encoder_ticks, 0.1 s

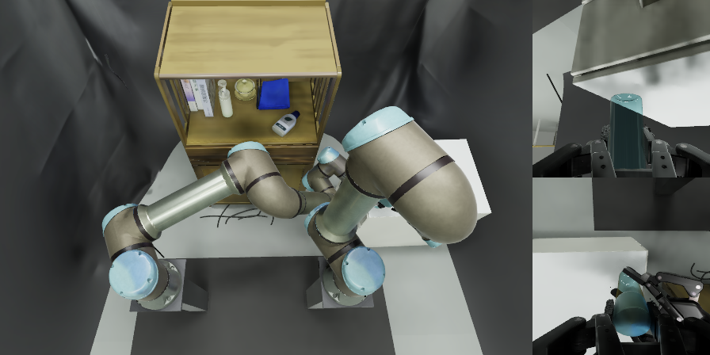R joints 29 -86 147 -157 -82 -60, 318 -518 138, 18 0 -98, 0 100 0, 39. L joints 25 -10 57 -187 -139 32, 316 -524 59, -45 -78 -43, 87 -50 -1, 38. Camera -138 -41 1168, 46 -1 -89, -2 -100 0
2378,1069,3722,265,1121,1366,39,2334,1933,2694,-85,471,2411,38

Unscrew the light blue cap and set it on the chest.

2375,1070,3717,277,1125,1314,0,2334,1933,2694,-85,470,2411,0
